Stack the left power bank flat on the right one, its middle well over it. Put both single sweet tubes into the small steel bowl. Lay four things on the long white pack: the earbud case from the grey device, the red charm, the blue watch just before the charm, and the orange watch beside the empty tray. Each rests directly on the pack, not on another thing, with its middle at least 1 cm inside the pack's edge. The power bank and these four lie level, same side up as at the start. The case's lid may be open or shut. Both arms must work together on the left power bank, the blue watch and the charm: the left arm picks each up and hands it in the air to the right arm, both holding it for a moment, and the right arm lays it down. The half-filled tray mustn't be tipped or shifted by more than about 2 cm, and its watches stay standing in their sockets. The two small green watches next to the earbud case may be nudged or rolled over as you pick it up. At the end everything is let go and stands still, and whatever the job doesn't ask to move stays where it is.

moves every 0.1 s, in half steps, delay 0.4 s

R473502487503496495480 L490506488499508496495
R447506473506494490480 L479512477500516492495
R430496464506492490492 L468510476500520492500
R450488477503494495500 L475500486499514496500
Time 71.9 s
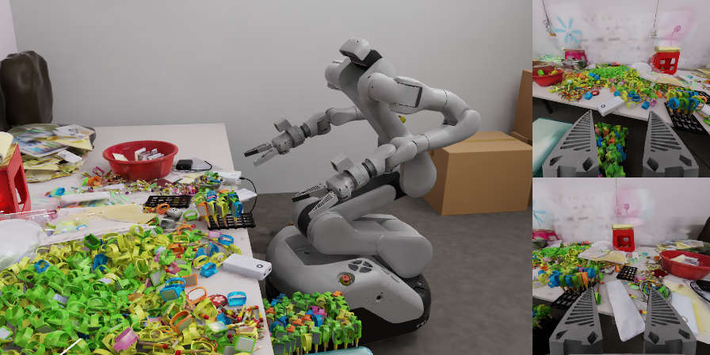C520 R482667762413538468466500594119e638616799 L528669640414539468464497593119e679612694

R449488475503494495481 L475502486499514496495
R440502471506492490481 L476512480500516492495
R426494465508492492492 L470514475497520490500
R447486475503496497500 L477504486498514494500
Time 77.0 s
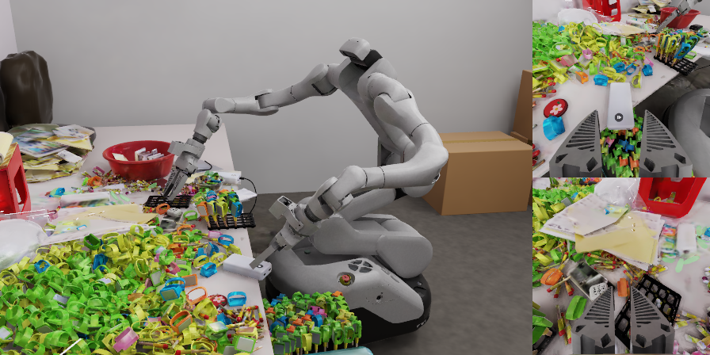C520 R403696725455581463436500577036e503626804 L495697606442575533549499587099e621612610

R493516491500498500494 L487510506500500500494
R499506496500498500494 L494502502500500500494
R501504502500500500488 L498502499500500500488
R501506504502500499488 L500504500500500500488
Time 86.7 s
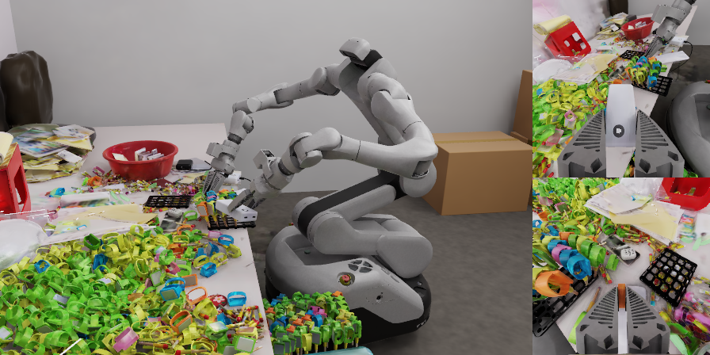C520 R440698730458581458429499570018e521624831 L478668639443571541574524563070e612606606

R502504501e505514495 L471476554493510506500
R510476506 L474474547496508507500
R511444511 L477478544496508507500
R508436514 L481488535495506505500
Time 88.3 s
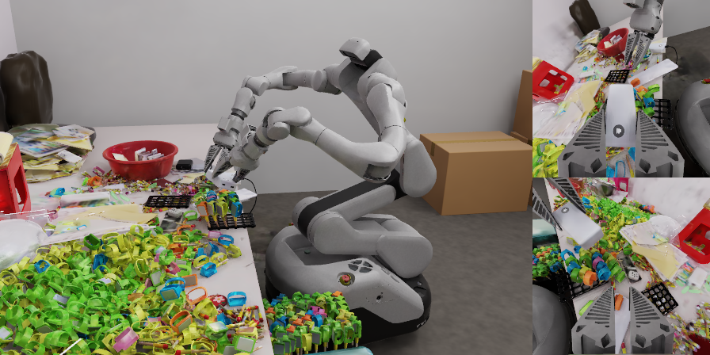C520 R444667730460572444409475532038e527606843 L461657682446570547584541535070e582611608

R514466484502468516527 L470482554494508508500
R506454476501468518518 L471482554496508507500
R498468486501480512509 L481486535497506505500
R494472485502488508500e485510492 L486490523
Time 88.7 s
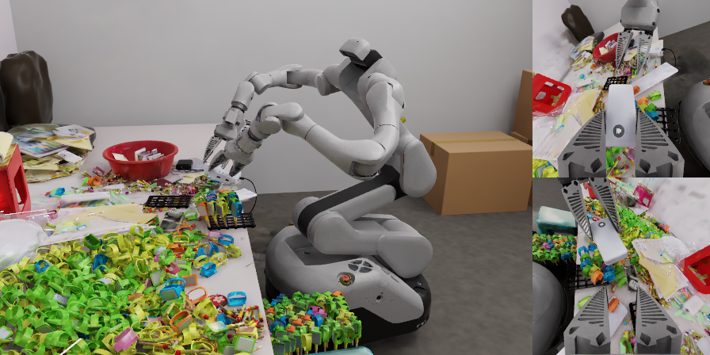C520 R450662729467572438407464507075e530605845 L457656694447570548585545527070e573610611

R493472481502490508500e480516487 L486494516499502502500
R482446472497492511500 L488496518
R485456477498494509500 L489494513499502502500
R491466482498494509500e485528483 L491496511e490488501
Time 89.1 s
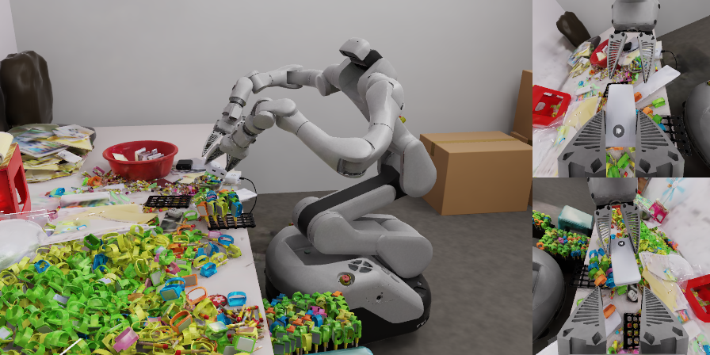C520 R452658725473570434410457491092e530606844 L454654701448570549585548522070e567610614

R492468486498494507500e488542480 L490496509499502502500
R494478487 L491494505
R491482490499498504500 L492496502
R490482494e493534481 L493498506
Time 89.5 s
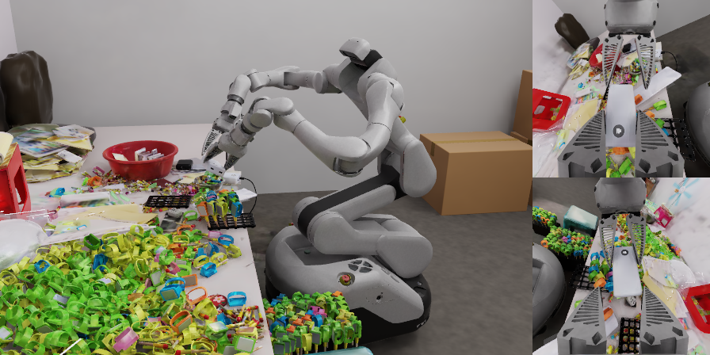C520 R451654722474570433412454485092e527607842 L453653705448570550585548521070e564609615

R494484493e494544477 L493498506499500502500
R495482489497498503500 L491496507
R493484491 L493496504
R493490498e496520487 L494498502
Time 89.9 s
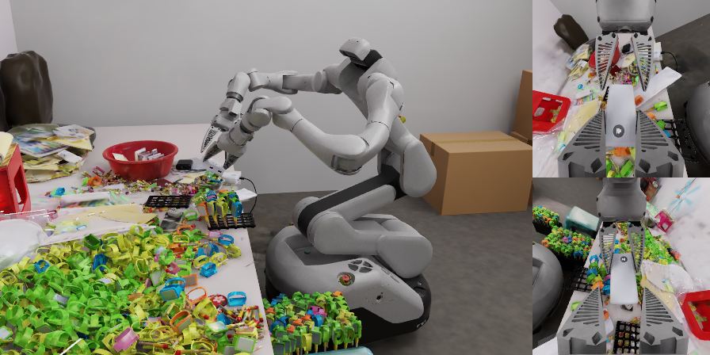C520 R451651720475570433414452481092e524613839 L452653706449570550585549519070e562608615

R492492500e499520488 L493498498
R494490500 L494498500
R492492502 L494500500
R493492504 L496500499
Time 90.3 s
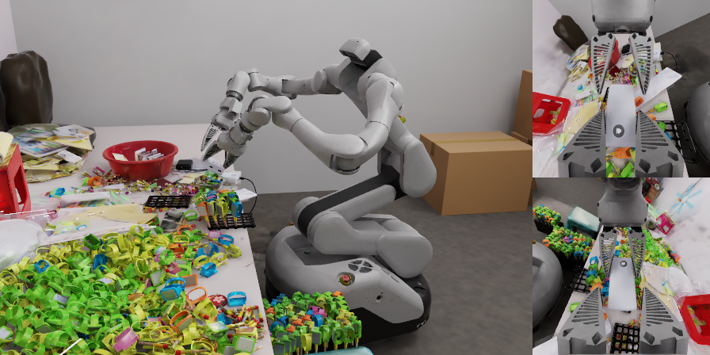C520 R451649718476569432415451480092e524617837 L452653707449570550585549519070e562608616

R493494504
R497498503
hold
hold
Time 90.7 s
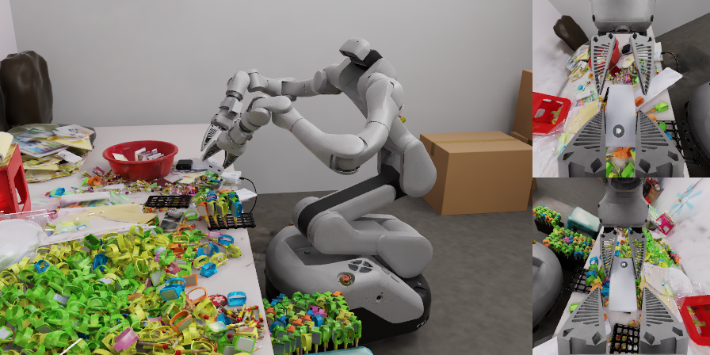C520 R451649718476569432415451480092e523619836 L451653707448570550585549519070e562608616

hold
hold
R495510491498500499500
R494516485497498497500
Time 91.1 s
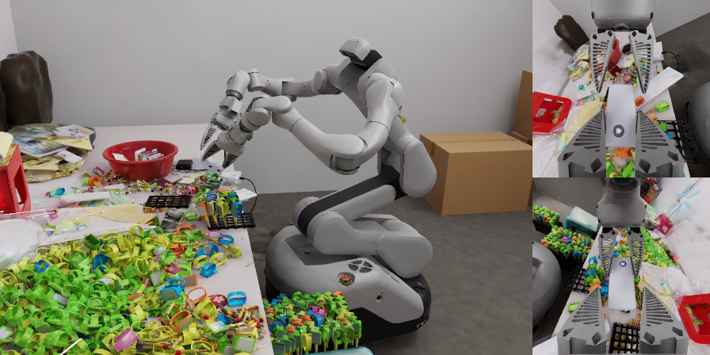C520 R451648718475569432415450481092e523619836 L451653707448570550585550519070e562608616

R493514483495496497500
R492504486e497526482
R495508489e497526482
R498508486
R497508490
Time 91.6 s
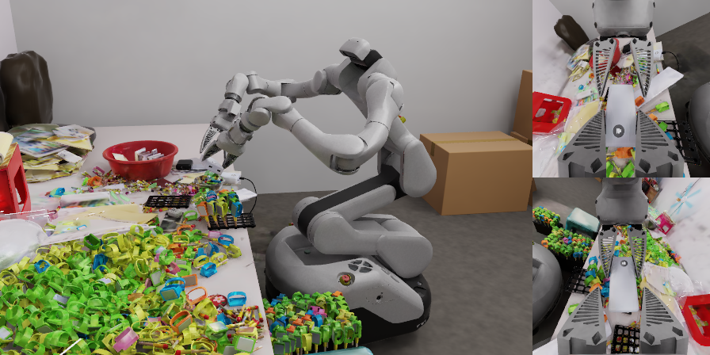C520 R450651716477568430415451481092e523621834 L451653707448569550585550519070e562608616

R495506491
R495506491
R493504491
R495502495500500500491
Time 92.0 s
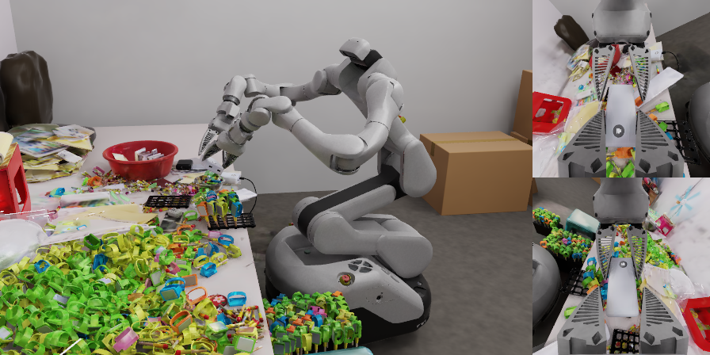C520 R449652714477568430415451481092e523625832 L451653707448569550585550519070e562608616

R495500497500502500491
R498500499500500500483
R499500498500500500483
R499500498498500501483
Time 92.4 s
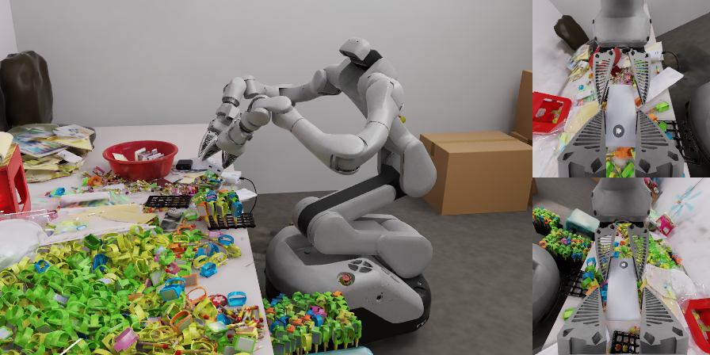C520 R449654713477568430415451481090e522625831 L451653707448569550585550519070e562608616

R499500498498500501483
R501500498500500500491
R502500499500500500491
R500500500500500500491
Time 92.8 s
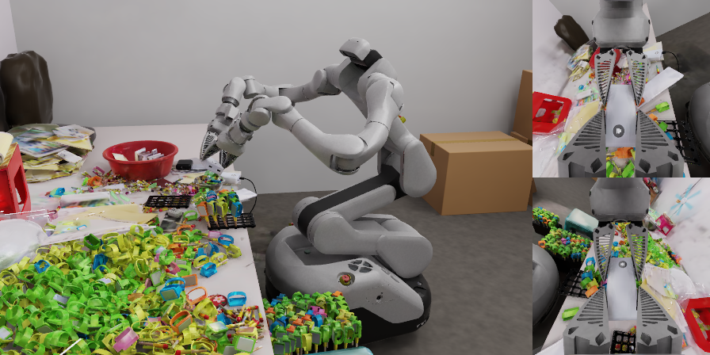C520 R448654713477568430415452481070e522625831 L451653707448569549585550519070e562608616

hold
hold
hold
L500500500500502500526
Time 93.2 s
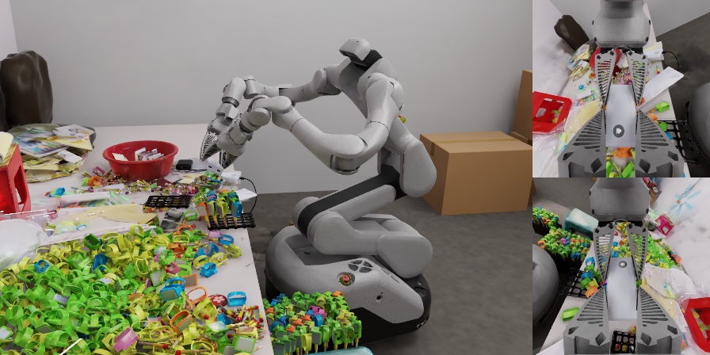C520 R448654713477568430415451481070e522625831 L451653707448570549585550519070e562608616

L500500500500502500526
L499502498500500500516
hold
hold
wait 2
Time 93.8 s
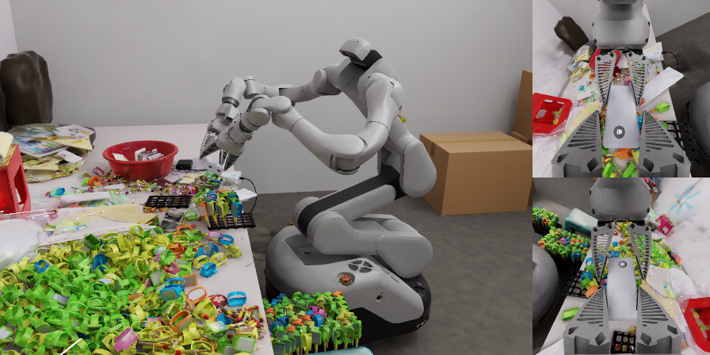C520 R448654713477568430415451481070e522625831 L451652707448569550584550519094e562608616

R493502527 L509488489
R485506556 L519474480
R485512552 L518482484
R499522548500508492490 L520482482
R499516554496518487490 L526476474
R501526562495528481490e545524512 L528478465500498500500
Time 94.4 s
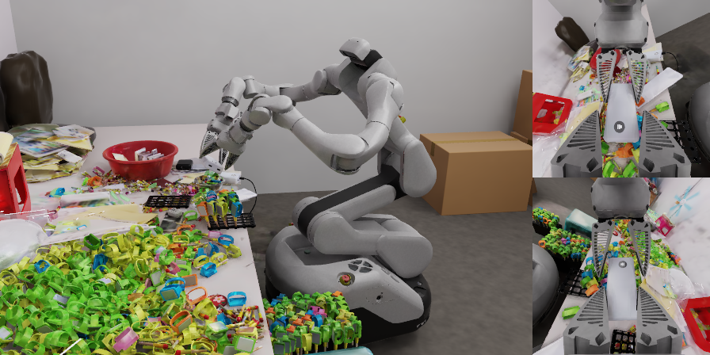C520 R447653716477567429415451481070e524625832 L452650706448569550584550519094e563607615

R508532558494532477490e547532505 L529484463
R515532552493532475490 L528494461503492497495e540484478
R515528552491532476490 L524498460505486496495e543488482
R511524553491532476490 L519502451503482497493
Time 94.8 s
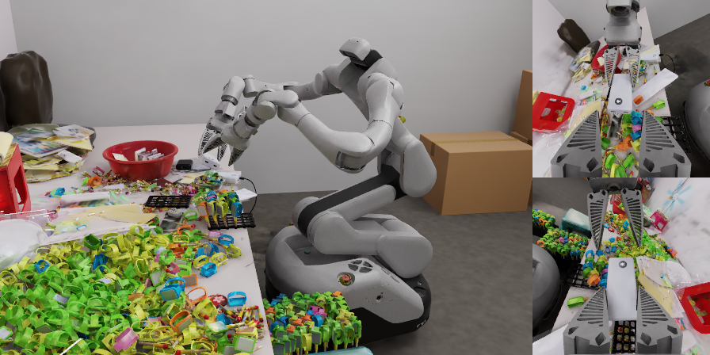C520 R444655729473567431410456493070e531625837 L456644700447568550584551520094e568604611

R513526553491534476490 L522508452505484496500
R509522554492534477490 L524512454505484496493
R510522551492532477490 L524518454505484495495
R508520552492532477490 L524518454507484494493
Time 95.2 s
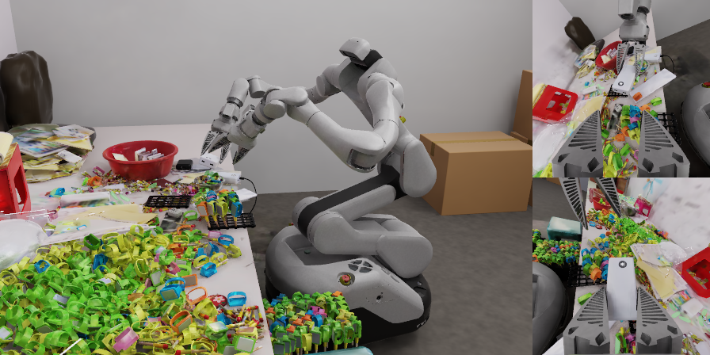C520 R446659738469567433406470513070e538630837 L461642693445568548583549527089e576603608

R508518552492534477490 L522516454507484496495
R509518554492534477490 L524520454505486496493
R508516552492534477490 L527520455505486495500
R506516552492534477490e503512489 L525520456507484494494
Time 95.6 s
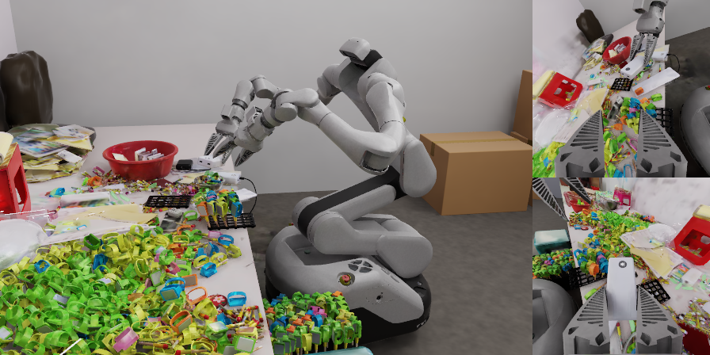C520 R448663750464569437409488539070e544636836 L465642683440567544580546540079e587604606

R506512550492532477490e505480519 L525518456507484496495
R504516559495534483490 L525522456505486495493
R505524569502538485490 L525524458505486495495
R508530574507542488490 L523518456507484496493e541518507
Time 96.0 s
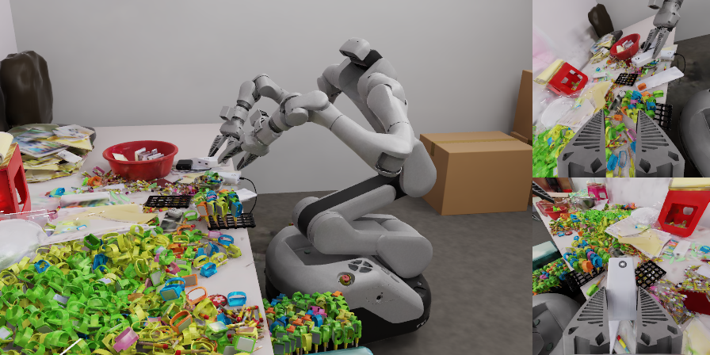C520 R450667760461572442420505560070e547638835 L468643673436566540575543550070e596605605

R511528578509542489490e537480527 L525524458507484494495e540522510
R512528580510544491490e542484524 L527526461509486493494
R510526580510546493490 L524522460507486496500
R510526578510546493490 L522526461509486493493
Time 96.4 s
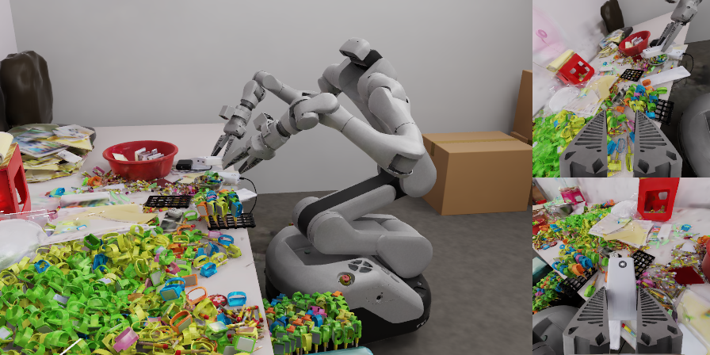C520 R450669769456574448435513575070e549634839 L472644664433565536570540559061e604606605

R510524572509544493490e550454538 L522524461509486493495
R510524566509540493490e544446539 L519520457507484496493
R515528562508538492490 L520524459507484496495
R513524561509538493490 L519524457507484496493
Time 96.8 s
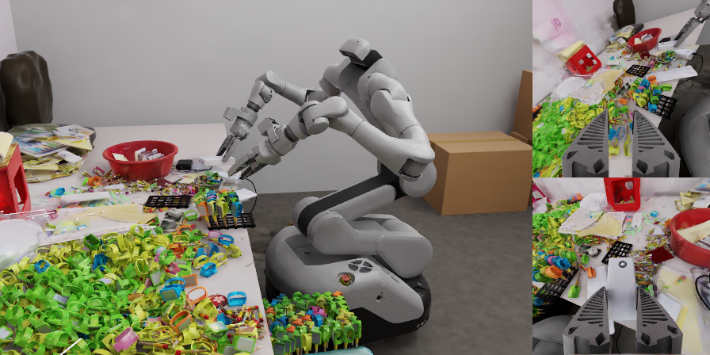C520 R451673783448579467460511591069e556631843 L476646654431565531564536568053e612609607

R507518560507538496490e515450525 L517522456507484496500
R510522549507536494490e502390545 L516522452507486496500
R514528548510536493490 L515520450506486498500e529502508
R523552539508526492490 L514522454506488498500
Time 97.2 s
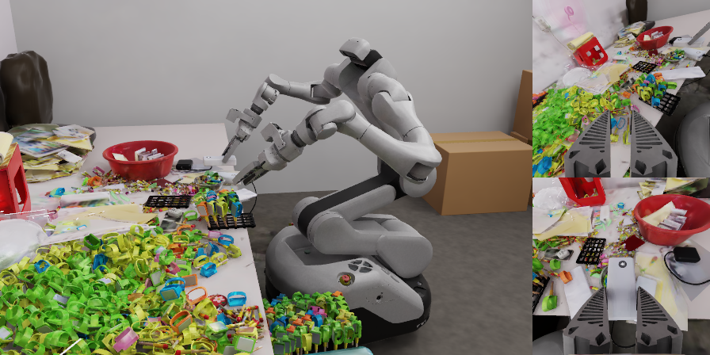C520 R453678799444583491493506600069e563620850 L480649644429565526556531577042e619612609

R527568536506518490490 L517526458507488496500
R509564526503508497490 L515522456505488496500
R499562511 L514522454505488496500
R500544500 L514522453505488496500
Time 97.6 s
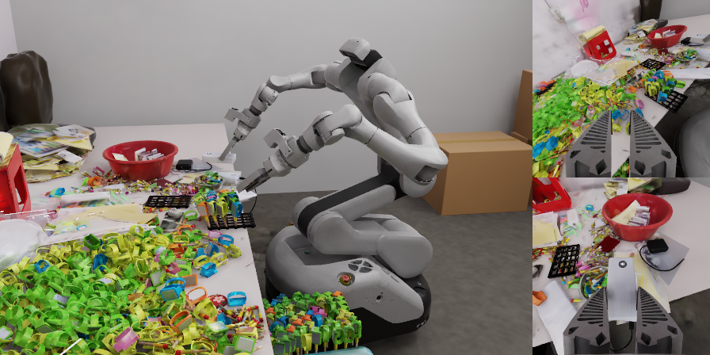C520 R453680807445583506516503599069e563606855 L482652635427565522549528583040e623614611

R496520499e487488499 L512522453506486498500
R496506499500500500523e490486501 L512522453506488498500
R498502501502500499523 L512524453506488498500
R498500499502500499515 L512524453506488498500
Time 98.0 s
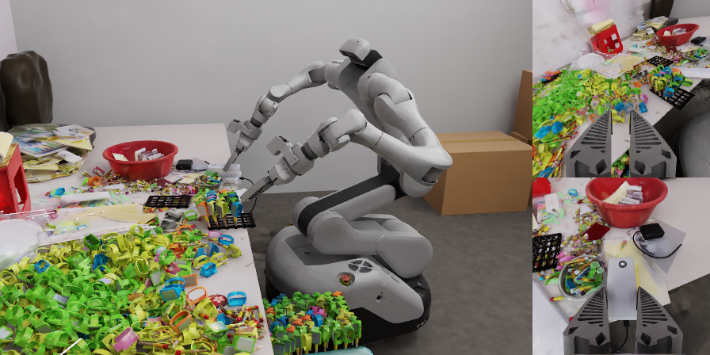C520 R456694812449585511522501598069e562602856 L485656625427566518542523588040e628615613

L510524454506488498500e511500503
L509522452505486496500e509496502
L510524454503488497500
R507470496 L508520456504490499500
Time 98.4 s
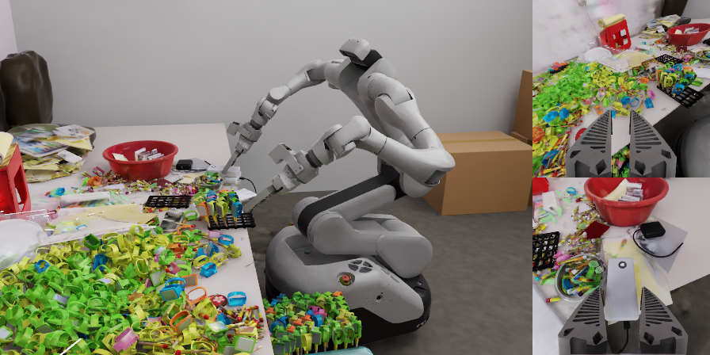C520 R455695812448585511522500598090e561601856 L487659617426566515535520591040e630617614

R512442490 L508518460504490499500
R511440489 L505516467504490499500
R497458466500486506496e503480503 L507516465504490499500
R495484445500476506500 L508516460504490499500
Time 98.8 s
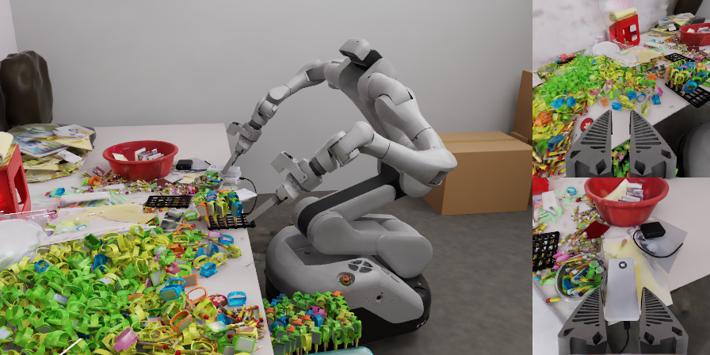C520 R455694811449585512522500598090e560601856 L489663608426566511528516595040e632617615

R490486451500480506500 L505512467502492499500
R479490448500480508493 L504512470502492499500
R469494434499476511493 L503512468502492499500
R469502428498474509500 L505514465502492499500
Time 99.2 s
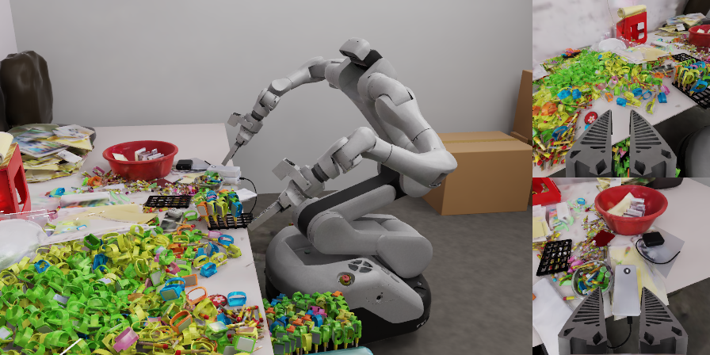C520 R455684807446584508517501599088e561598856 L490666601426567508522513597040e632618616

R481502455500484506500 L502508477
R481502455500484506494 L502508479502494499500
R473502441498478509494 L503512472502492499500
R468502430499476511500 L504518470502492499500e499496498
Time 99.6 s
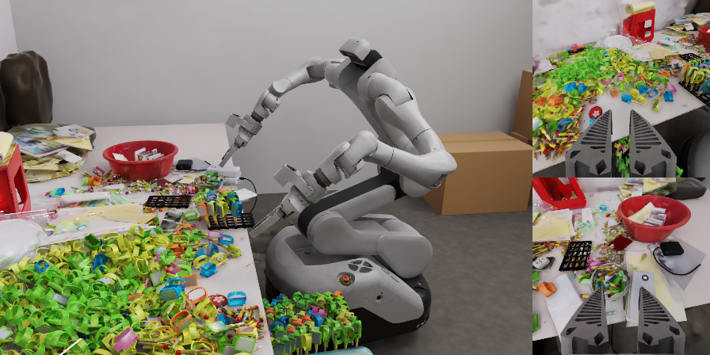C520 R450682795440580499502503600079e559598856 L491669596426567506517511598040e632619616

R479502454500484506500 L503514481e499494496
R478500452500484506494 L503514482501496498500
R471502442500480508494 L502516477503494497500
R470504430500478508500 L503518472504492499500
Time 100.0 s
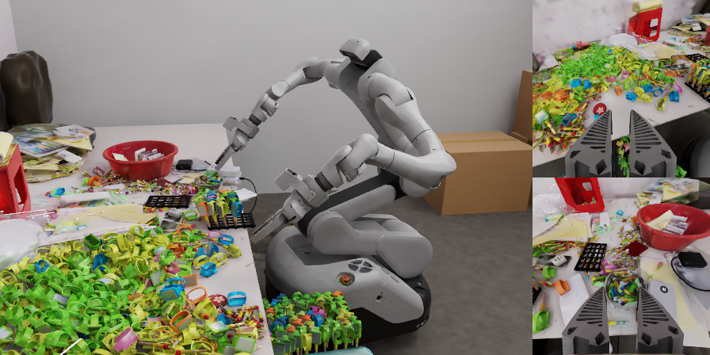C520 R445683783436576489486503599073e554599854 L492671590426567503512509599040e632619616

R476502451500484506500 L501512481502494499500
R479502456500486506500 L500512485502494499500
R478504452500484506500 L499514482502494499500
R462488440500482508500 L500518479504494499500
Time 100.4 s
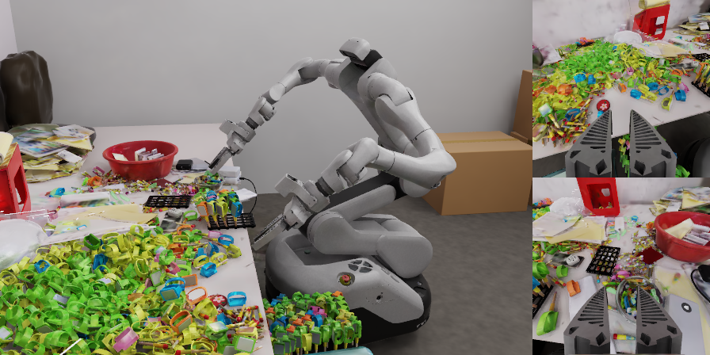C520 R440684772435573481474502596067e548599852 L493674585427568501508507599040e631619616

R444466433499480511500 L500518479504494499500
R436460427499478511500e446538478 L500516479502494499500
R435460425500476508500e438540472 L498516480500494500500
R433460423502474506500e434550465 L498518480502494499500
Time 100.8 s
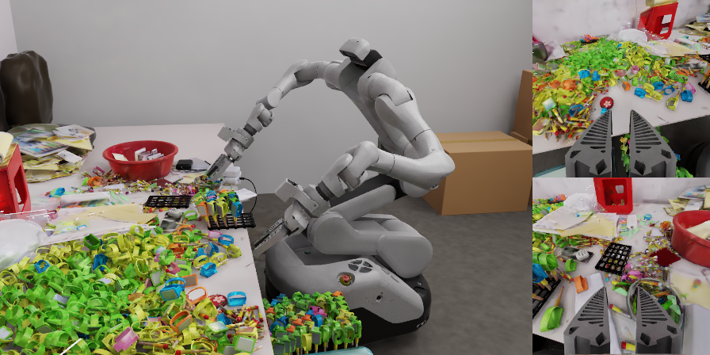C520 R441690766437574476466502594067e544602850 L493676583427569499505506600040e631620616

R432458419502472506500e436574449 L498518480
R430462405503468503500e426596429 L497520476502494499500
R431466395502464501500e417596411 L497524476502494499500
R436468391502464499500e412574402 L497524476502494499500
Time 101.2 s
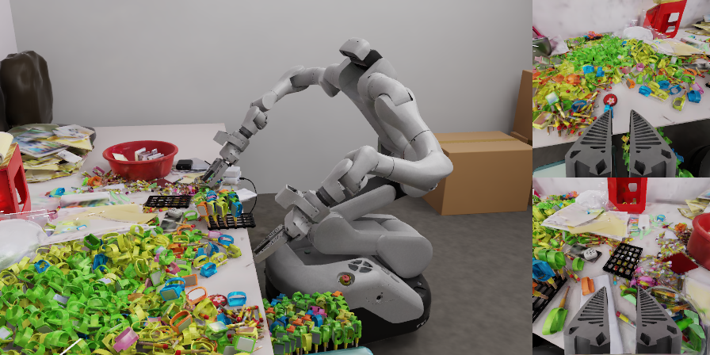C520 R437692758440574470457501590067e538609847 L493680579428569498501504600040e629621616

R441470402500472500500 L497524476502494499500
R450482418502476499500 L497524476502494499500
R460492430503476497500 L496524478500494500500
R468486451502484499500 L496516485
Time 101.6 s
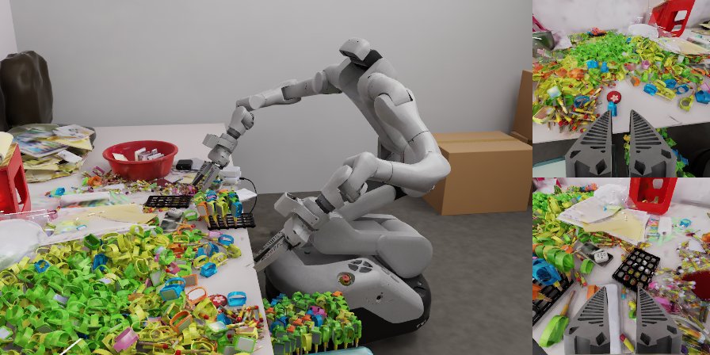C520 R429692745449577462439499580067e528622837 L493684575428570496497502600040e628622616

R470486461500488500500 L497514488502496499500
R479498462502488499500 L497514488
R480496466502490499500 L497514488500496500500
R482496472502490499500 L497512490
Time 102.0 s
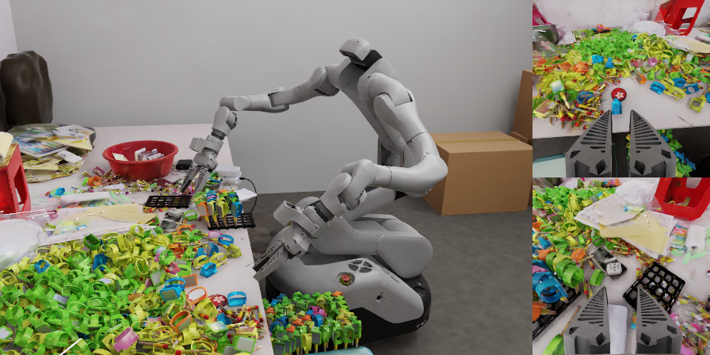C520 R422692730458579455426500568067e515628822 L493689570429570494493501600040e626623616

R484498480502492499500 L498510494
R485494483502494499500 L498508494500498500500
R490496486e483484490 L498508494
R490496488501496502500e486484496 L499508496
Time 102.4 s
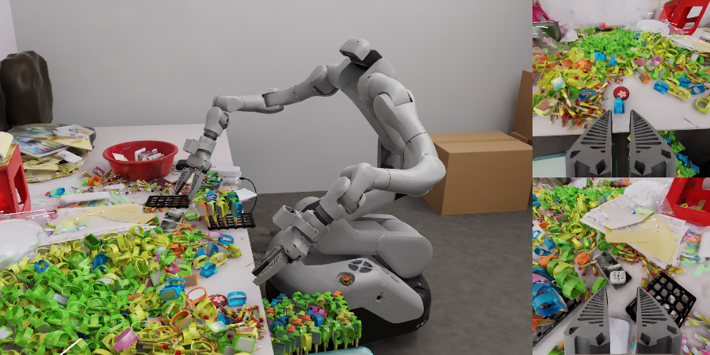C520 R418693723463580452421500562067e509627815 L493691568429570493491501600040e624624616

R485492492501496502500 L499506496
R486494494 L497506497
R491496490502496499500 L497506497502498499500
R494500493 L499504498
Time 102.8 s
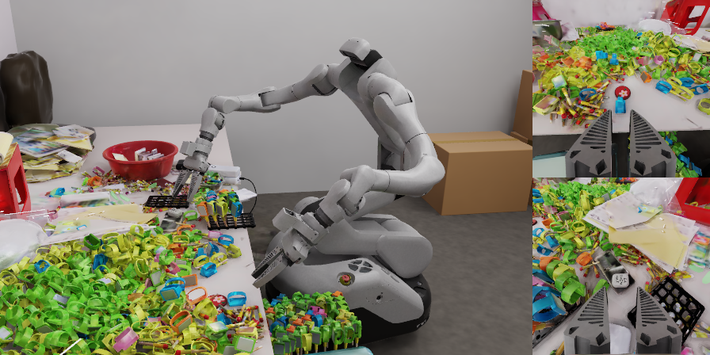C520 R417694720466581452419501558067e506625812 L492692567429570493490500600040e624624616

R495498497 L500504500
L500504500
hold
hold
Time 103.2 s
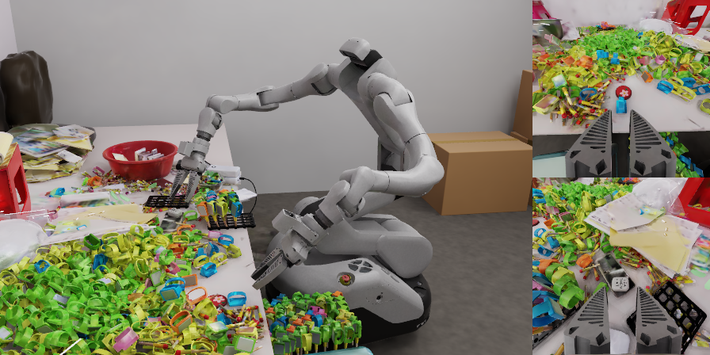C520 R416693718467581451417501556067e504624810 L492693567429570493490500599040e623624616

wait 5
R494518487 L483518499498496501495
R489536476 L466536499498494501495
R487540468498502501500 L461534501500494500495
R486536466 L461526494501494502500
R491532474 L467520493
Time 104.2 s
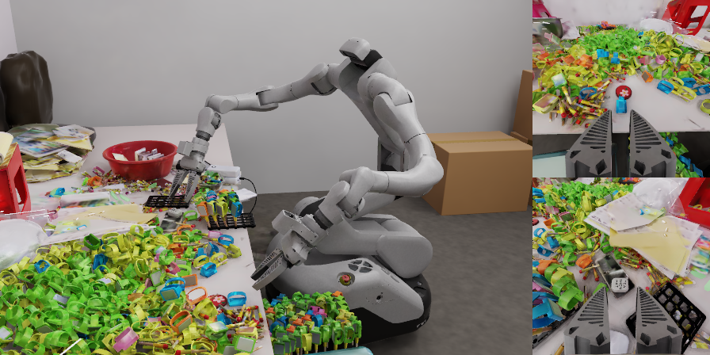C520 R415694718467581452417500556067e503624809 L492694567430570492489500599039e622625616

R494526479 L471516494
R494514485 L482504495
R495506491 L493496496
R496500495498500501495 L497496497498500501495
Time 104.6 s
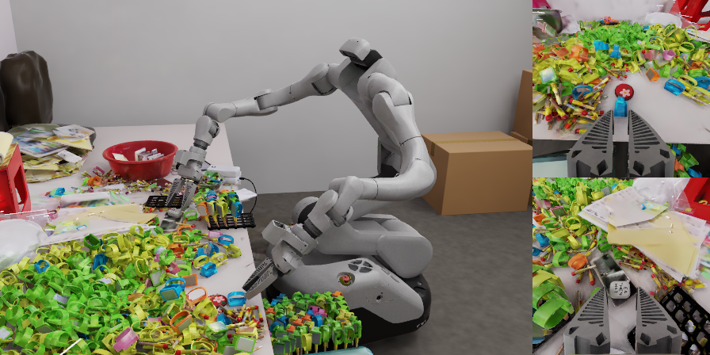C520 R412702712467581452418500557067e503627803 L485703567430571490485500599033e616629616

R499498496498500501495 L499498498498500501495
R499498498498500501490 L498498499500500500490
R499498498500500500490 L498496501500500500490
R499500498500500500490 L500498500500500500490
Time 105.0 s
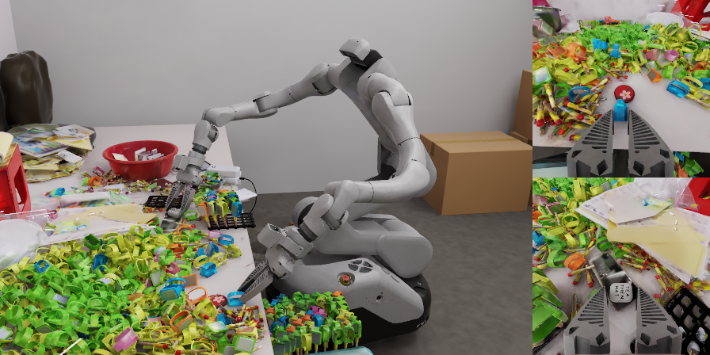C520 R412704711467581452418500557065e503628801 L483704566430571489485500599030e614630616

R500500500500500500490 L500500500500500500491
R500500500500500500490 L502500499500500500492
R500500500500500500490 L502500499500500500492
R500500500500500500495 L502500499500500500495
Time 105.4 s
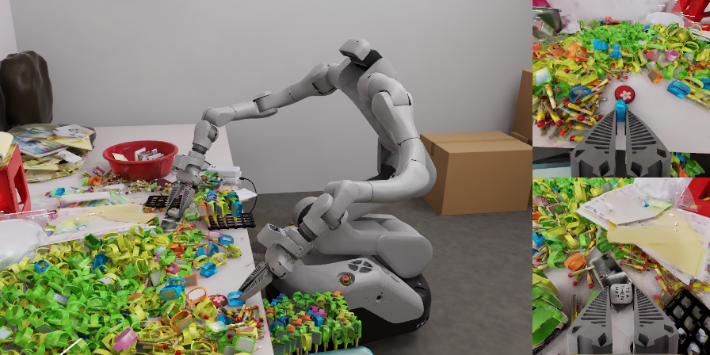C520 R412704710467581452418500557052e503628801 L482704566430571489484500599018e613630616

R500500500500500500495 L500500500500500500505
R500482500500500500495 L500478500
R500462500500500500505 L502456501
R498430499 L507428504
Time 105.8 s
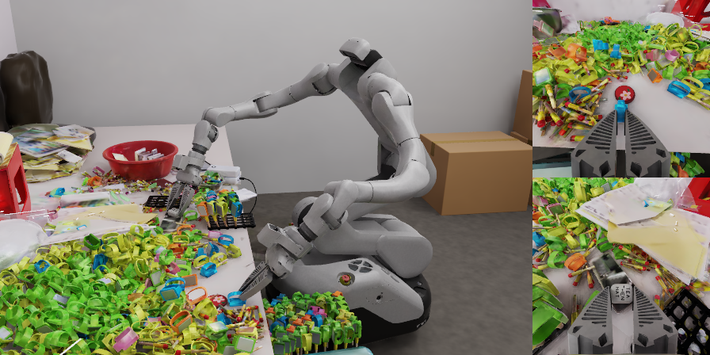C520 R412704710467581452418500557050e502628801 L482704566430570489484500599016e614630616

R496410499 L512412507
R494440500 L508446506
R496476499 L503484503
R500494500 L501500504
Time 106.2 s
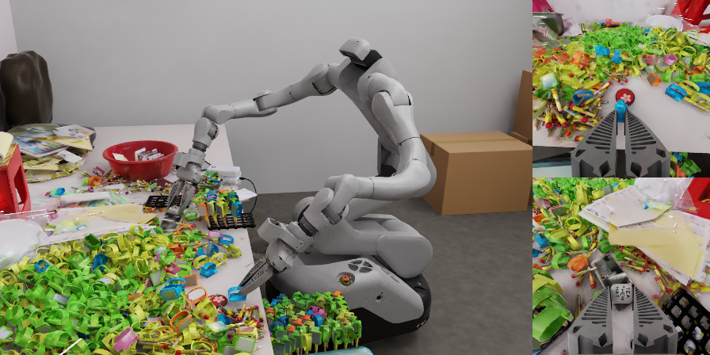C520 R412700710467581452417500556050e502626801 L483697566430570489484500599016e614628616

R500494500
R500494500
R499494498
R498496499
